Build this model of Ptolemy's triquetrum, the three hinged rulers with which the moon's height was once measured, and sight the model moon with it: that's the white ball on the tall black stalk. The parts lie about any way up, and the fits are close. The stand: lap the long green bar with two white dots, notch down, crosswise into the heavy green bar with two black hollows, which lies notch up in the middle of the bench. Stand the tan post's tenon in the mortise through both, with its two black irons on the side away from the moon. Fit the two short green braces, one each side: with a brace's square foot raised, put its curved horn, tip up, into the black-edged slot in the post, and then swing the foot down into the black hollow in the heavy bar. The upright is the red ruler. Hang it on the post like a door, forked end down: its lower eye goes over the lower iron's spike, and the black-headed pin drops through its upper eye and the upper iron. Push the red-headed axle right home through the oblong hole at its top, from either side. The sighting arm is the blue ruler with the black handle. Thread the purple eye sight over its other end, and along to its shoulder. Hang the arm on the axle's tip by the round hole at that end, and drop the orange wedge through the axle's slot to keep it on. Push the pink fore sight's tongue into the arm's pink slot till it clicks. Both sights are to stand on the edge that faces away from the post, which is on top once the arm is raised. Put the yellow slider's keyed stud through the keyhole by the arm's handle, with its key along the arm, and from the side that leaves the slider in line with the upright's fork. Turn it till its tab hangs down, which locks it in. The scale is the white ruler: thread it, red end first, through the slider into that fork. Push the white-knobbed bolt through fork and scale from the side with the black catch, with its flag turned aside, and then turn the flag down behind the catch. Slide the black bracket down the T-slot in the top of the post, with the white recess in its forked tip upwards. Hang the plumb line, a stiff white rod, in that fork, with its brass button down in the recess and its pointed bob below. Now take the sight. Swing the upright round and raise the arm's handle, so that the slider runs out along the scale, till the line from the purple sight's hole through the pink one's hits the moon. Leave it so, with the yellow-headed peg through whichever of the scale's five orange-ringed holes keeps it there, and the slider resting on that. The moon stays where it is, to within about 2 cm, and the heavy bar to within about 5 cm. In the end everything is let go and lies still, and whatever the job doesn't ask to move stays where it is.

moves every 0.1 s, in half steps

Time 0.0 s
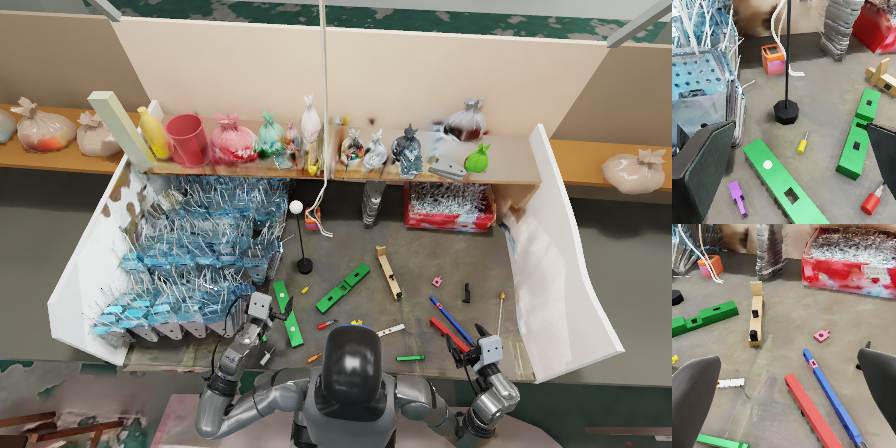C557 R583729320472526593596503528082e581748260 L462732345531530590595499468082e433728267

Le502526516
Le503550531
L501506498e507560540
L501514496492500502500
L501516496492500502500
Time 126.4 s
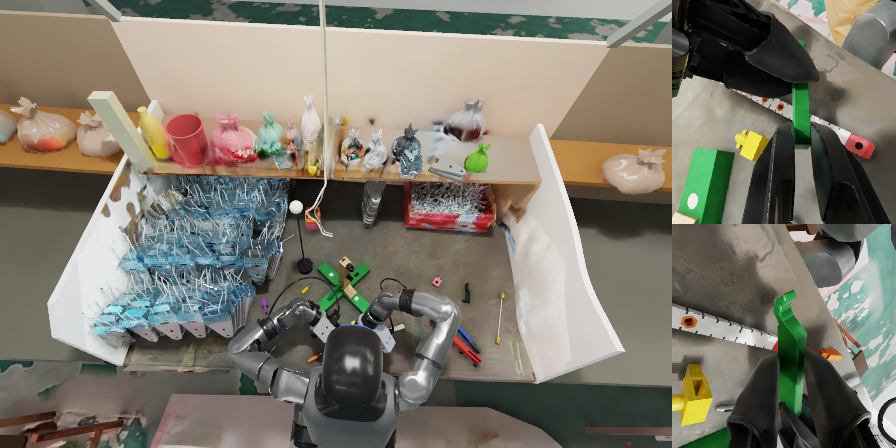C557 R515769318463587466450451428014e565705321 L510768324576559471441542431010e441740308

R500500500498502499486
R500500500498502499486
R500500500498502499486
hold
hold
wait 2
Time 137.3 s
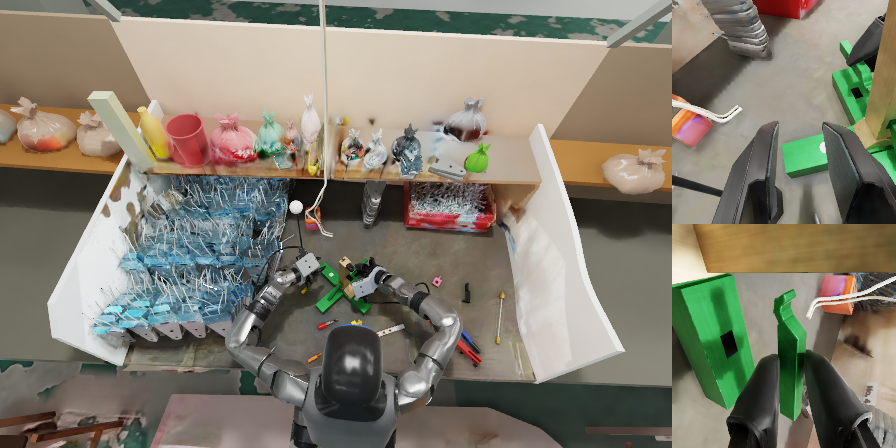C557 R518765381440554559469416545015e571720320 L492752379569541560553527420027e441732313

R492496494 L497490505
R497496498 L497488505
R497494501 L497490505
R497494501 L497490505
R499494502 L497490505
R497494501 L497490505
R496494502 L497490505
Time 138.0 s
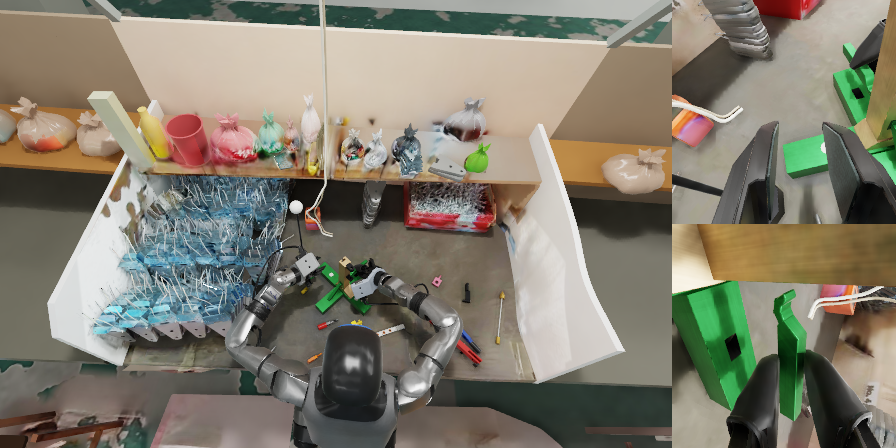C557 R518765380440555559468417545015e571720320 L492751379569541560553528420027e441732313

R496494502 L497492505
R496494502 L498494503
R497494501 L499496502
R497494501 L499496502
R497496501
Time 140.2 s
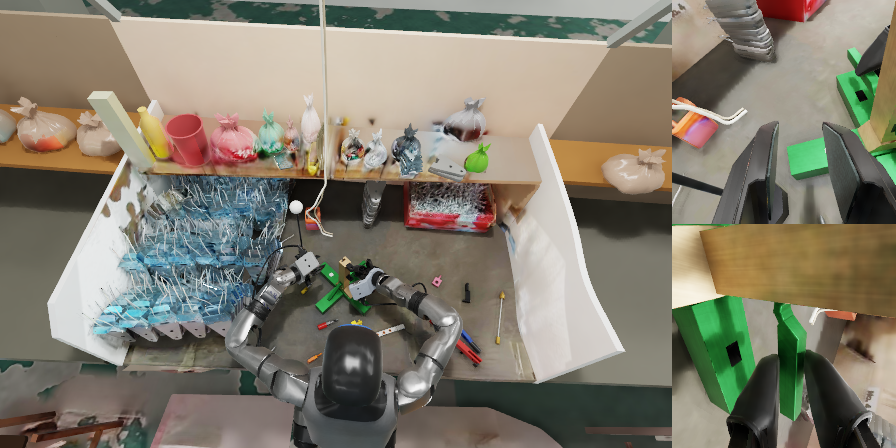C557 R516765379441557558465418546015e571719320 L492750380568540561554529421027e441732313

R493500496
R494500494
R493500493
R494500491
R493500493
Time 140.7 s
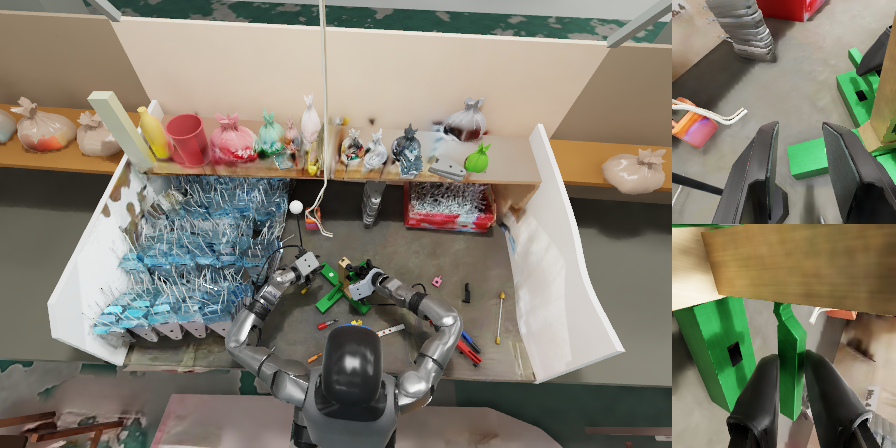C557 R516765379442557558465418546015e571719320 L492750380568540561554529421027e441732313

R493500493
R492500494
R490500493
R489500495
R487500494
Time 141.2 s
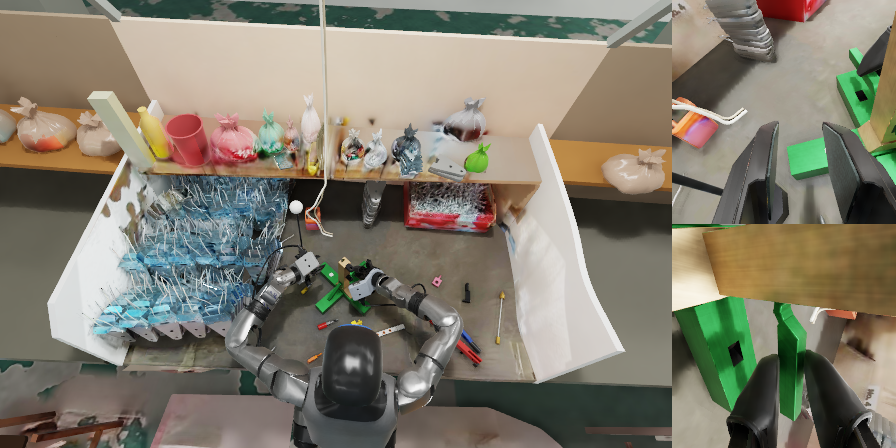C557 R516765378442557558466418546015e571719320 L492750380568540561554529421027e441732313

R488500492
R488498492
R488498492
R488500492
R490500493
R490500493
R490500493
R490500493
R490500493
R490500493
R496498499
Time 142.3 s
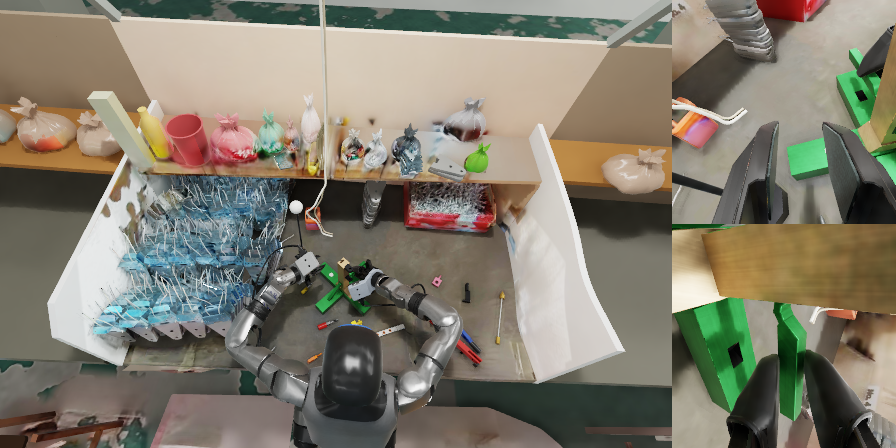C557 R516765378442557558466418546015e571719320 L492750380568540561554529421027e441732313

R501496503500500500490
R502496504501498498490
R504498505504498498490
R504498505
R502498504
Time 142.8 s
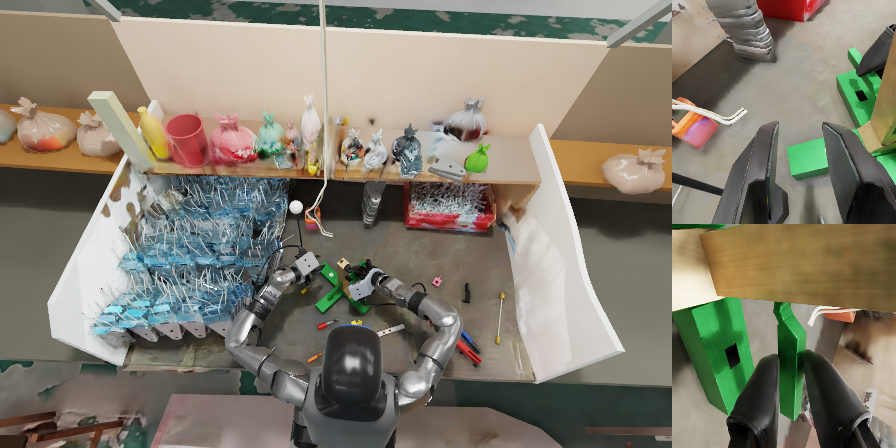C557 R516764378441557557465418545015e571719320 L492750380568540561554529421027e441732313

R503500502
R503500502
R503500502
R505500503
R503500502
R505500503
R503500499502500497490
R501500498
R501500496
hold
R499500497
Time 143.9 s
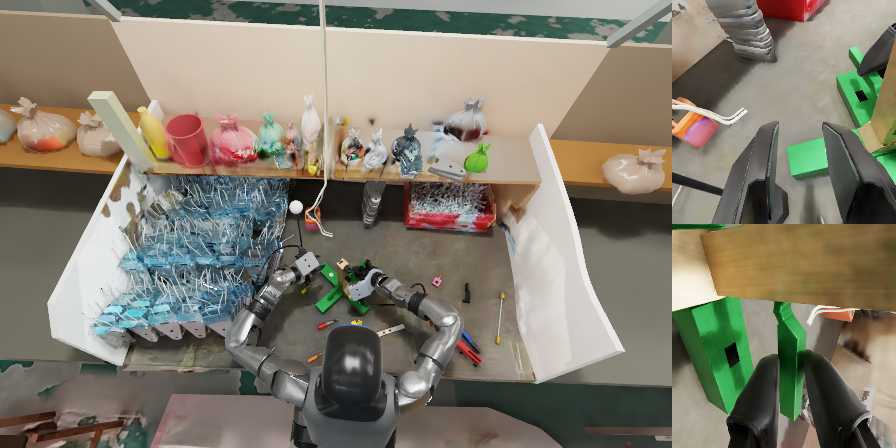C557 R516764378442557558464418544015e571719320 L492750380568540561554529421027e441732313

R498502499
R497502501
R496502499
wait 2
R496502495
R496502495
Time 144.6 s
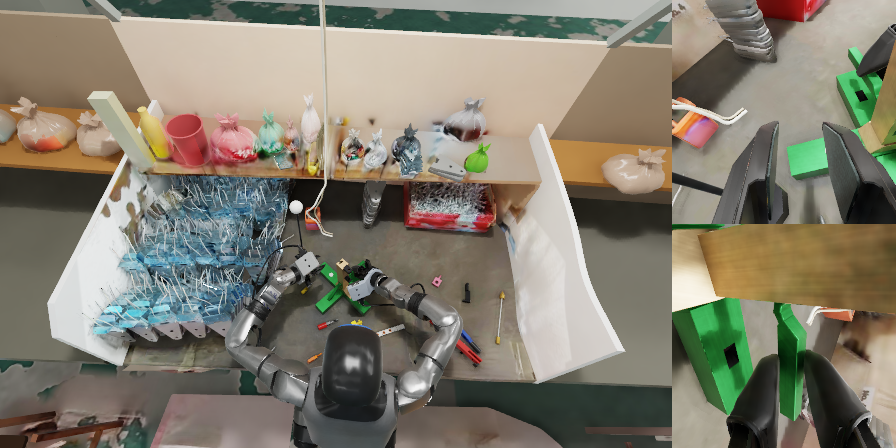C557 R515764378442557559464418544015e571719321 L492750380568540561554529421027e441732313

R497502493
R499502494
R497502493
R500500500500500500490
hold
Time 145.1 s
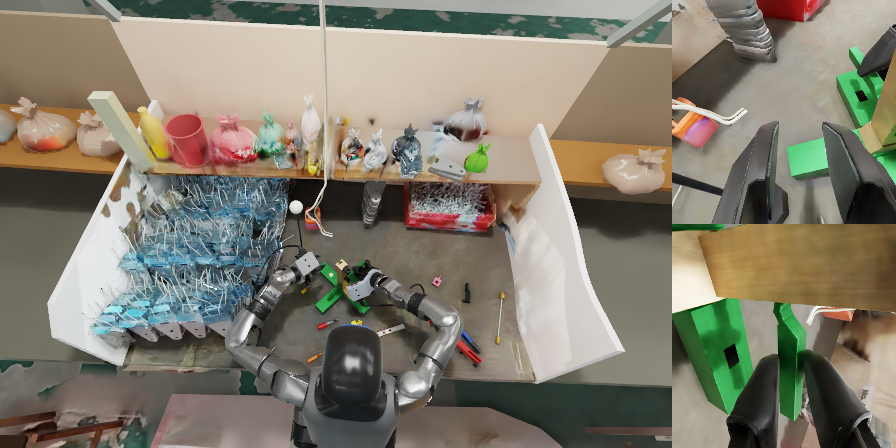C557 R515764378442557559464418544015e571718320 L492750380568540561554529421027e441732313

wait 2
R502500501
R503500502
R503500502501498496490
R505502503503496492490
R505502503503498492490
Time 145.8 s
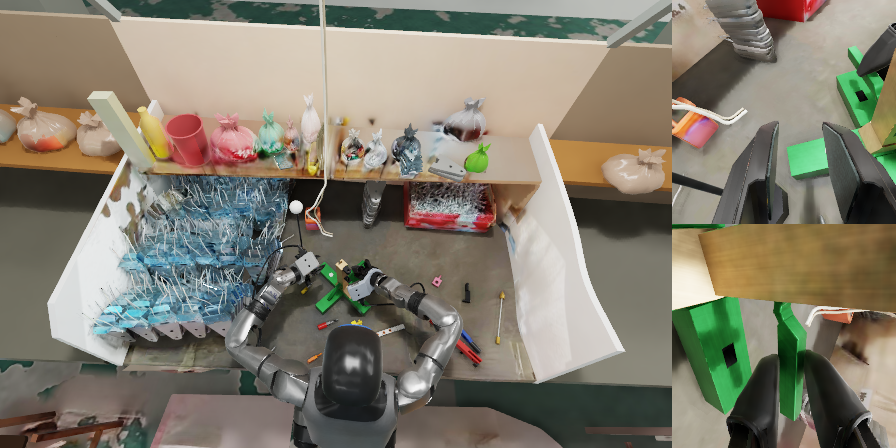C557 R515764378442557558462418543015e571718321 L492750380568540561554529421027e441732313

R504502501
R506504502
R504504501
R504504501
R506504502
R506504502
R504504501
R504506501
R506510499501502496490
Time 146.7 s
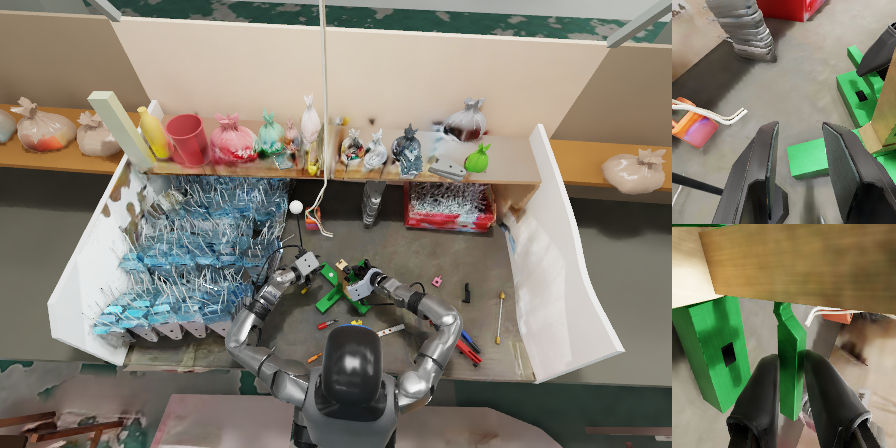C557 R515764378443557558461418542015e570718321 L492750380568540561554529421027e441732313

R506508499
R504508498
R503506499
R501506498
R500506500
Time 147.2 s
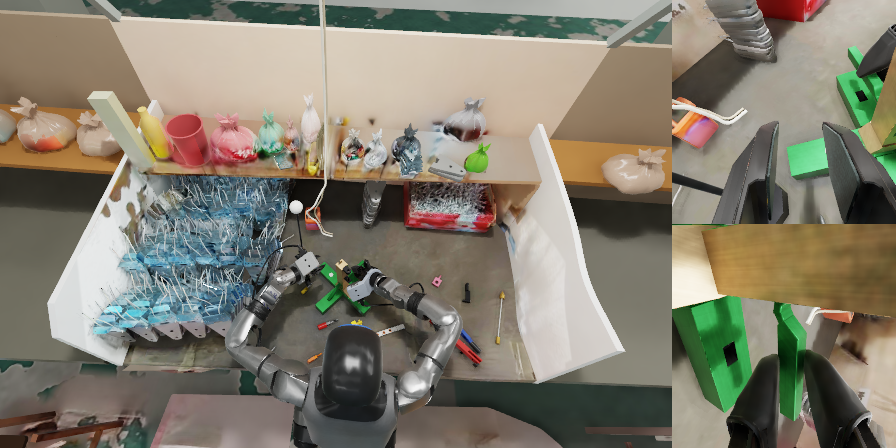C557 R515764378444558559461418542015e570718321 L492750380568540561554529421027e441732313

R500506500
R498506499
R501504498
R502504497
R499504494
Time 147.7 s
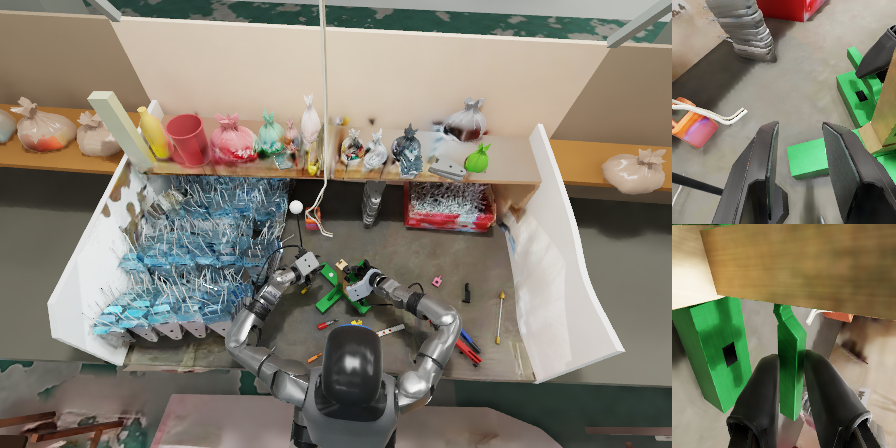C557 R515764378444558560461418542015e570718321 L492750380568540561554529421027e441732313

R500506493
R500506493
R498506492
R497506493
R497506493
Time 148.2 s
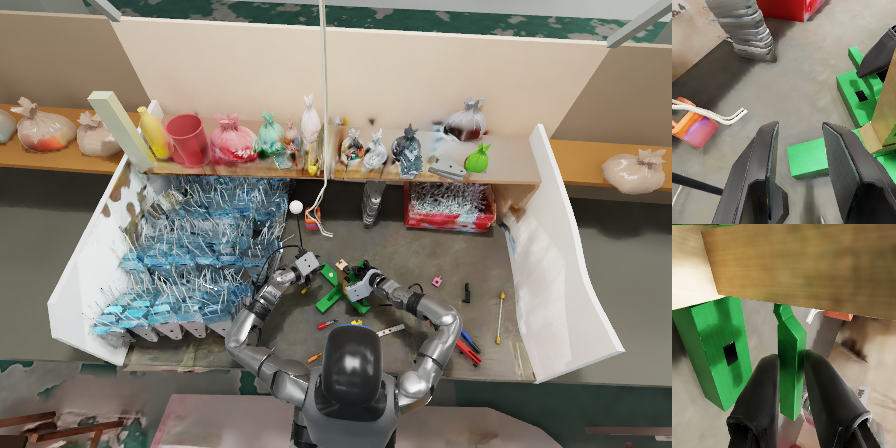C557 R515764378445558560461418542015e570718321 L492750380568540561554529421027e441732313

R496506492
R494506494
R493506493
R494506494
R494506494
R496506492
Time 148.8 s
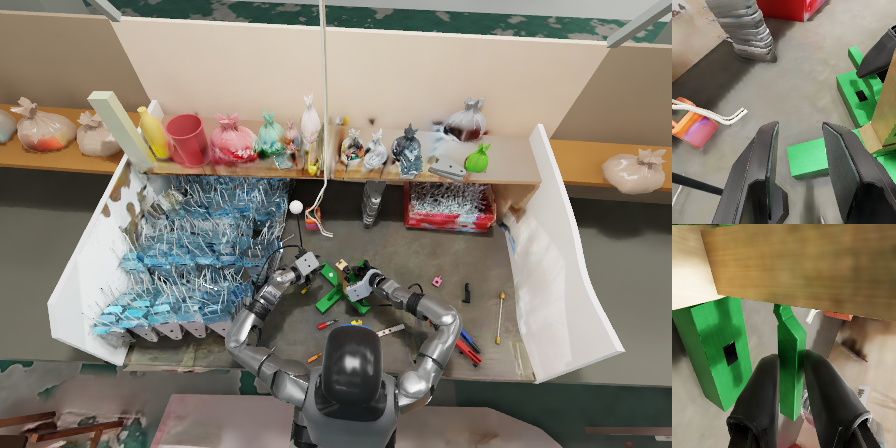C557 R515764378445558560461418542015e570718321 L492750380568540561554529421027e441732313

R497504491
R497504491
R500500500500500500490
hold
R502500501
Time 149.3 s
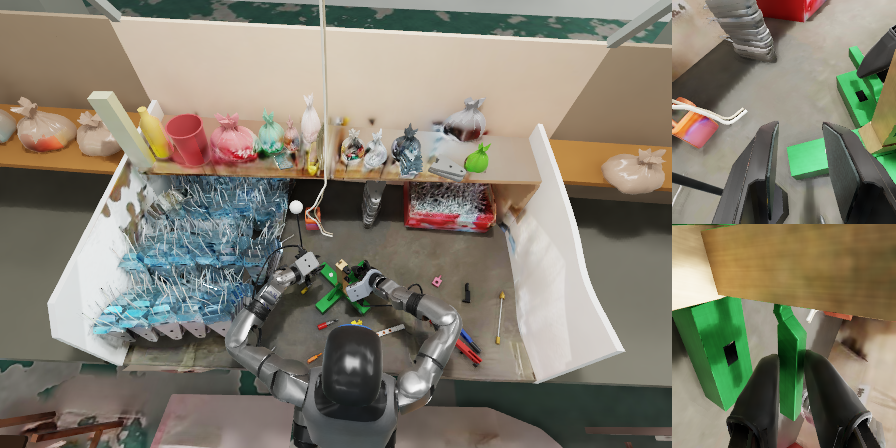C557 R515764378445558561461418542015e570718321 L492750380568540561554529421027e441732313

hold
hold
R503500502
R503500502500498500490
R506500502499496502490
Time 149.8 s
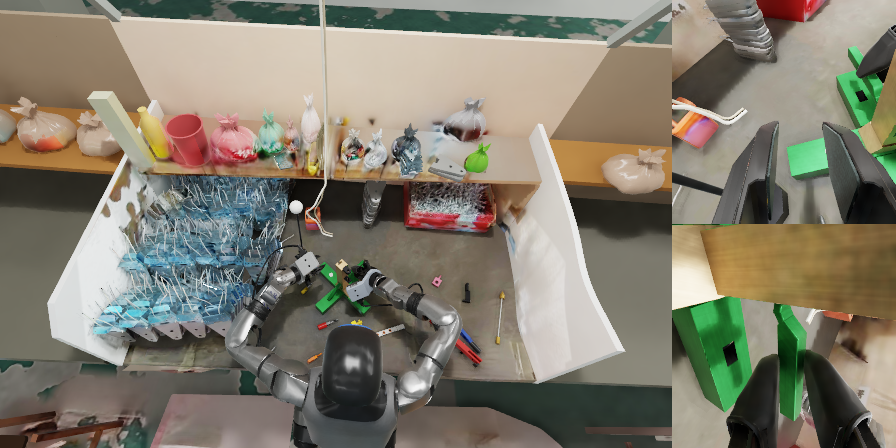C557 R515764378444558560461418542015e570718321 L492750380568540561554529421027e441732313

R506500502
R506500502
R506502502
R506502502
R506502502
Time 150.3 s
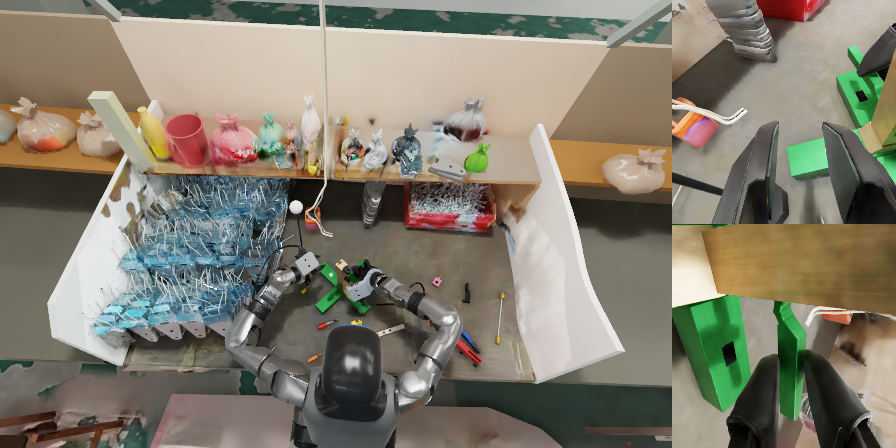C557 R515764378443557558460418542015e571718321 L492750380568540561554529421027e441732313

R505502503
R503502502
R503502502
R508506503496504502490
R513508506493504507490
R513508506492504509490
R514504512493506507490
R513502509495506504490
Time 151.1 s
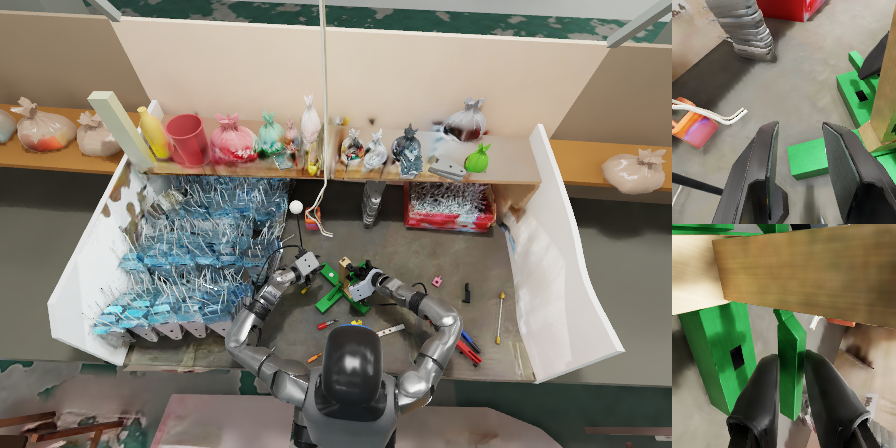C557 R516765378440557556463418545015e571719320 L492750380568540561554529421027e441732313

R513502509496506502490
R510500507499506502490
R512500508500506500490
R512500508500506500490
R512500508500506500490
R510500507
R510500507
R508500506500508500490
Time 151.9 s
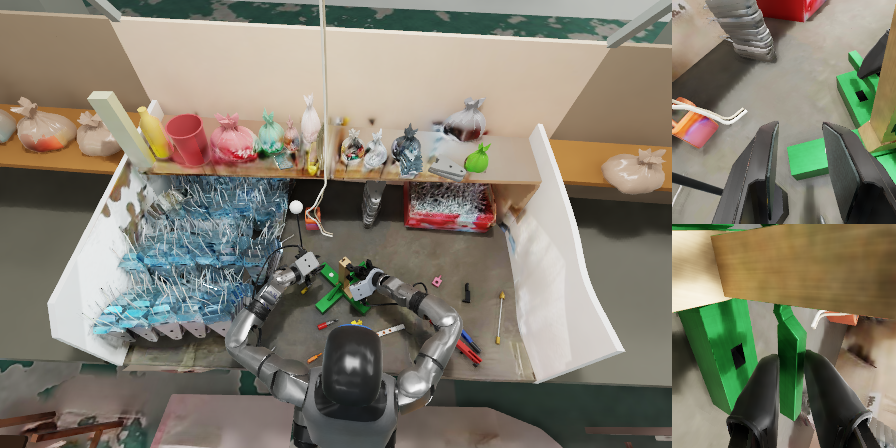C557 R516765378440557556464418545015e571719320 L492750380568540561554529421027e441732313

R506500502500508500490
R506500502500508500490
R505498503500506500490
R505498503
R505498503
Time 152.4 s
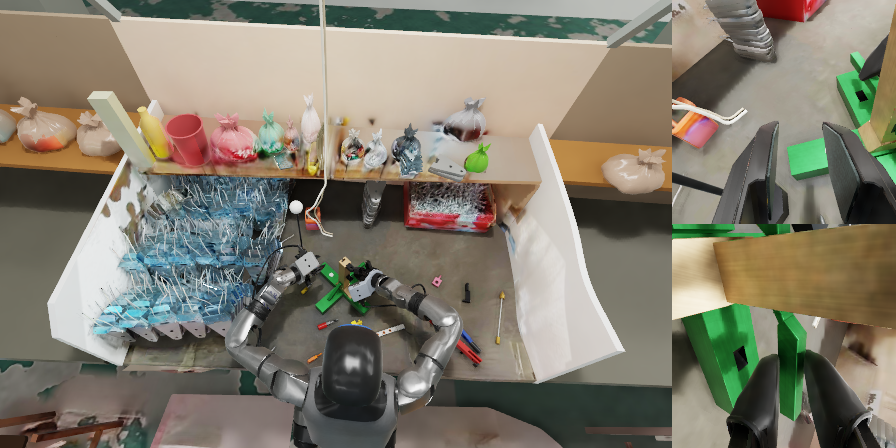C557 R516765378441557557465418546015e571719320 L492750380568540561554529421027e441732313

R503498502
R503498502
R503498502
R505498503
R505498503
